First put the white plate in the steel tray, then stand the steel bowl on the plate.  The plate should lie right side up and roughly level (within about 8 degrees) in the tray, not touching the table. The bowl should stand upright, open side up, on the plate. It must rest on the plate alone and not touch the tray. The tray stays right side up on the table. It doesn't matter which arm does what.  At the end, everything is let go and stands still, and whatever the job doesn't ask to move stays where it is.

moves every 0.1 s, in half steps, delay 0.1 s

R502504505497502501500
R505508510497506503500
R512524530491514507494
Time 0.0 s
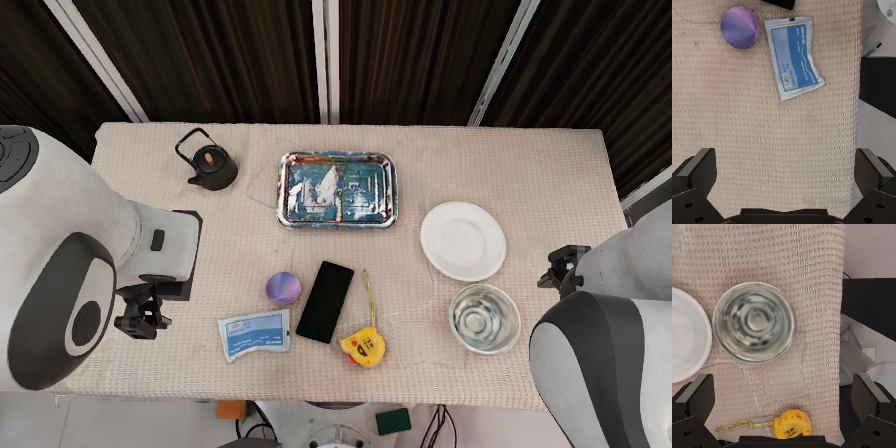C568 R572646276501600498493498400085e565561160 L445645285501600499497499400085e440561167

R518538548487524512494
R532564579476538519488
R542584604467550526492
R550600626461558530485
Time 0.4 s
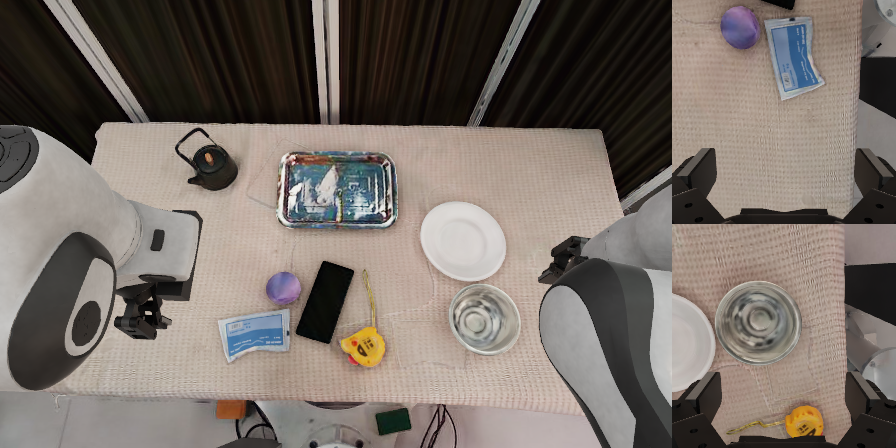C568 R574650281495600494483493402074e566558170 L445645285501600499497499400085e440561167

R556612641456562530491
R559618649456562530485
R556618650454562530491
R553614647454562532485
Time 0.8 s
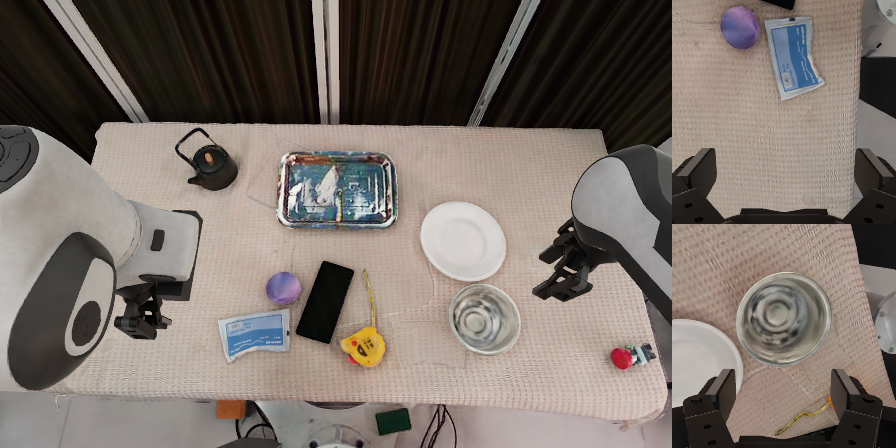C568 R582664298475595482457472414056e571554203 L445645285501600499497499400085e440561167

R552610644453562533491
R552610644456558532486
R554612645457556533492
R545616635457556533486
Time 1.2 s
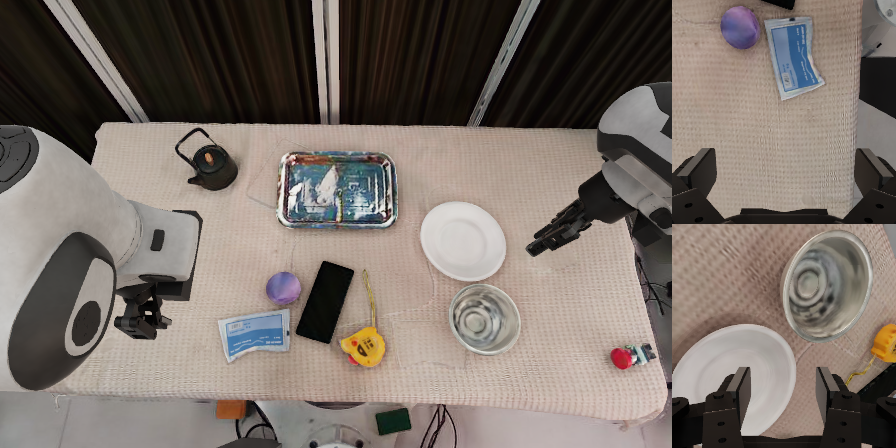C568 R589680317454585476440449438039e578566236 L445645285501600499497499400085e440561167

R537620623457556533492
R521608591461550530493
R507594565466544528500
R497566542474532522500
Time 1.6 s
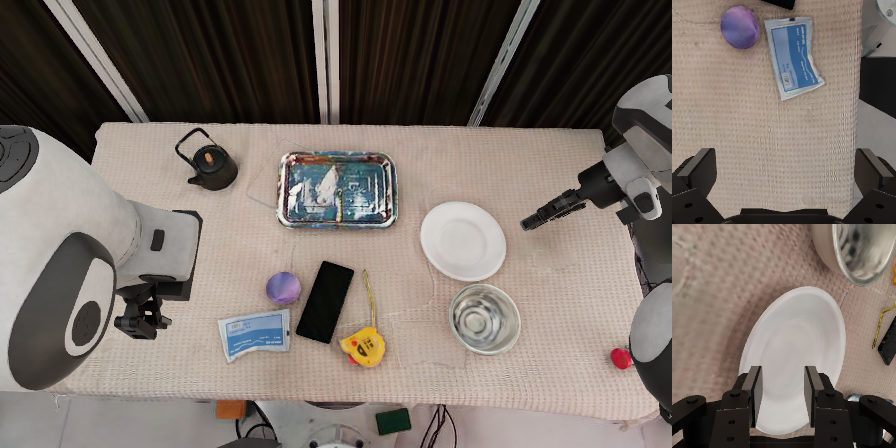C568 R594697332435573477435432467027e588585256 L445645285501600499497499400085e440561167

R490542526480524518500
R490516520487516512500
R491502514492510510500
R493494512495506507500
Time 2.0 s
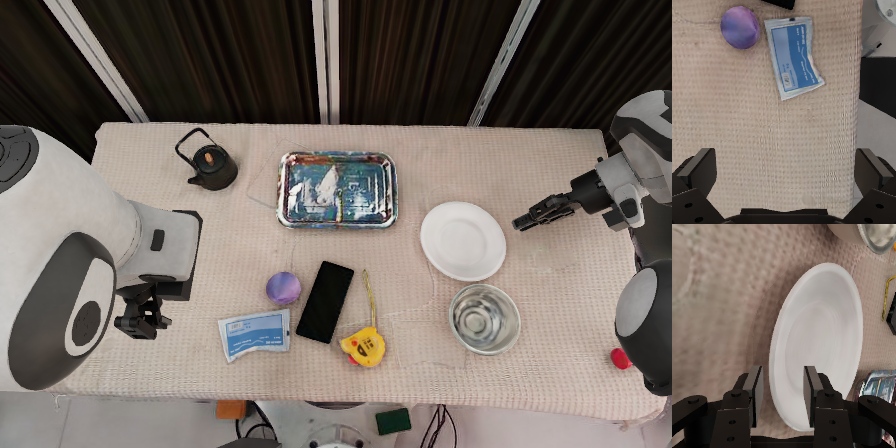C568 R594705335428567479436425481026e592594261 L445645285501600499497499400085e440561167

R493494508495504507500
R493494506495502507500
R494496504495502507500
R497500503496502505500
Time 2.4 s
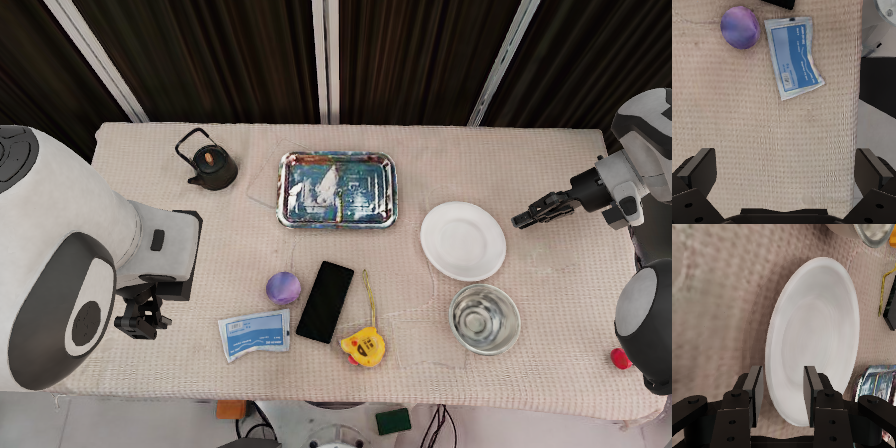C568 R594704336427566480437424482026e592595262 L445645285501600499497499400085e440561167

R499502504
hold
hold
hold
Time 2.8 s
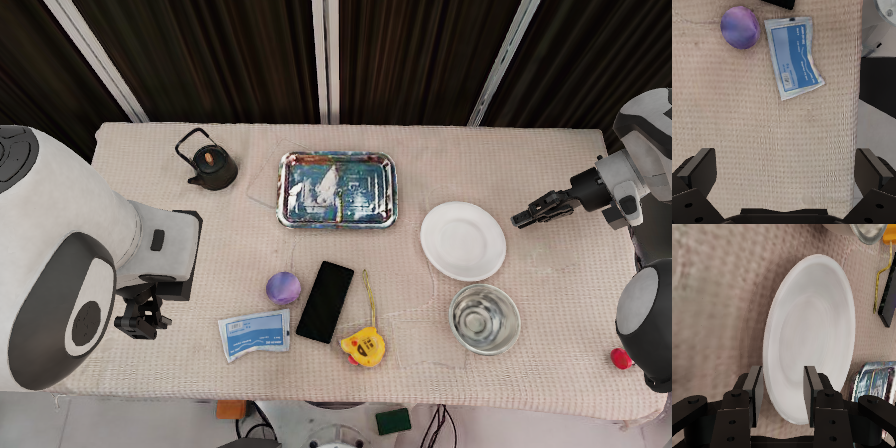C568 R594704336426564479438423484026e593596262 L445645285501600499497499400085e440561167

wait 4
R497504497
R493510495
R493512495
R489516494
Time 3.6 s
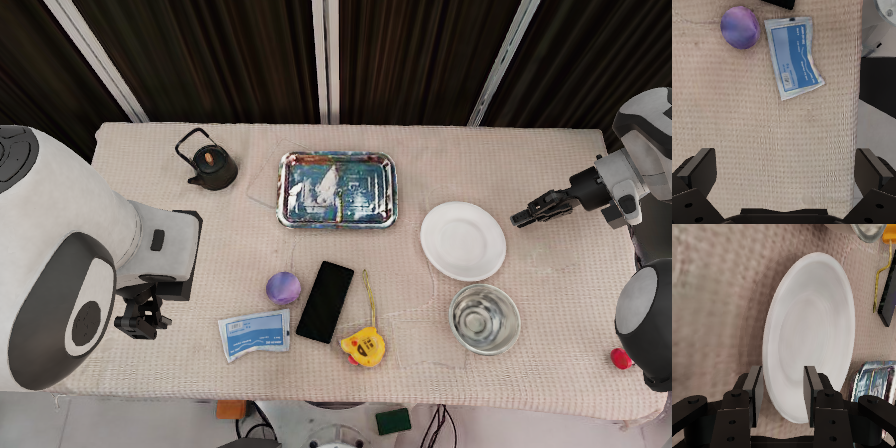C568 R593704336426564479438423484026e594597262 L445645285501600499497499400085e440561167

R487518495
R489518496
R489520496
R489522496
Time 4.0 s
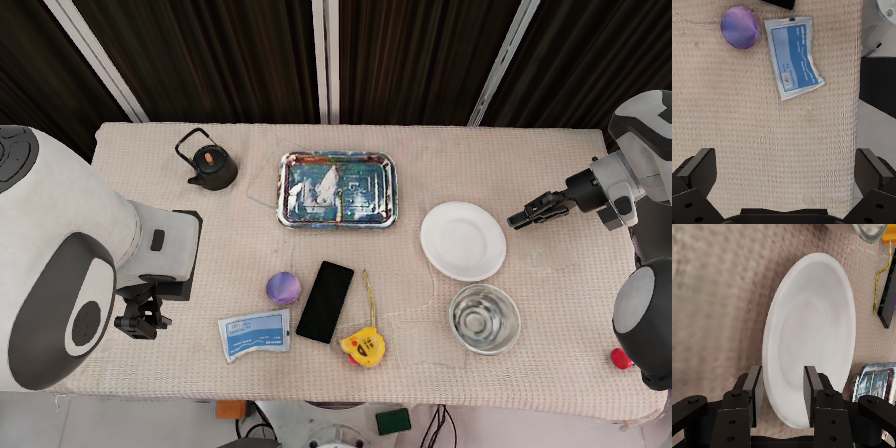C568 R592706336425563478439422484026e594597263 L445645285501600499497499400085e440561167

R489520496
R489522496
R489524496
R489524496
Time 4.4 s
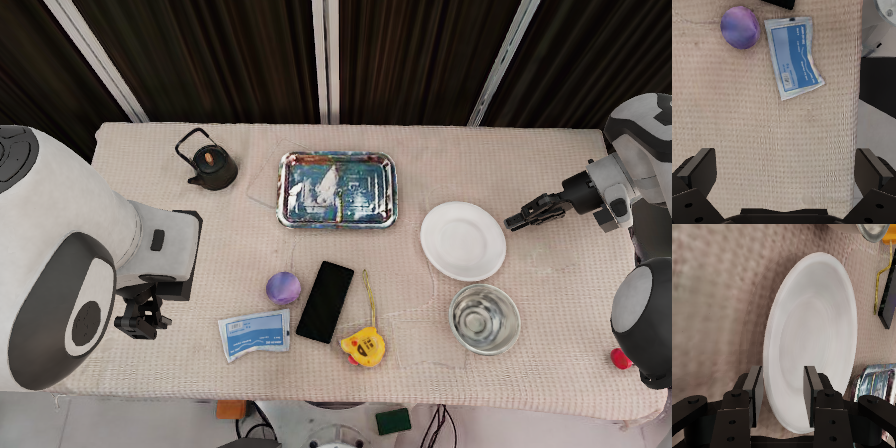C568 R591707336425562478440422485026e594598263 L445645285501600499497499400085e440561167

R489526496
R489526496
R489524496504500495500
R487524495506500496500
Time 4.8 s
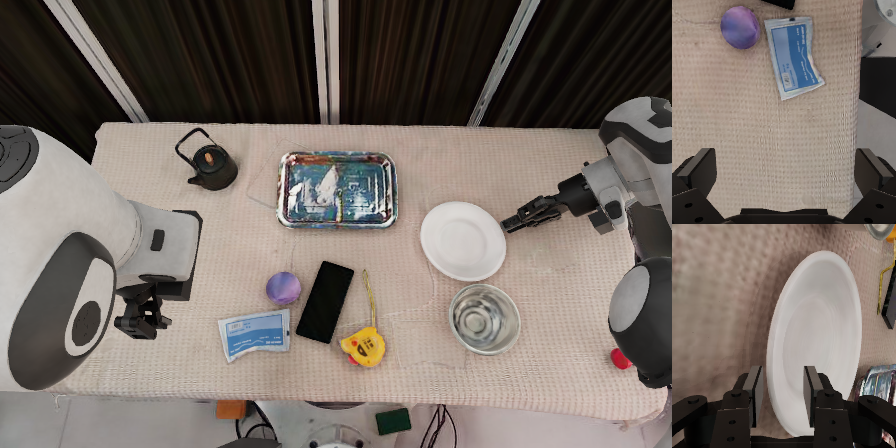C568 R590709335425562478440422485026e593599263 L445645285501600499497499400085e440561167

R485524494506500496500
R487520495506500496500
R486518492506498496500
R482514491506498496500
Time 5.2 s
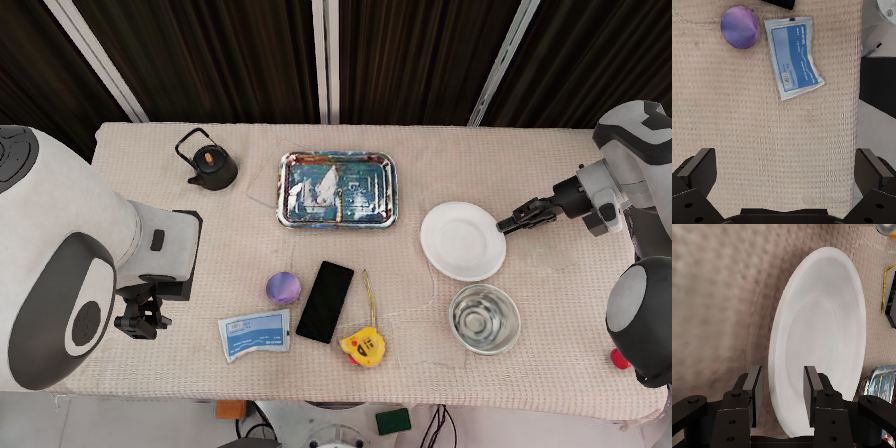C568 R588711335425562479439422486026e593599264 L445645285501600499497499400085e440561167

R484512492506498496500
R482510491506498496500
R480506490506498496500
R485506490506500496500
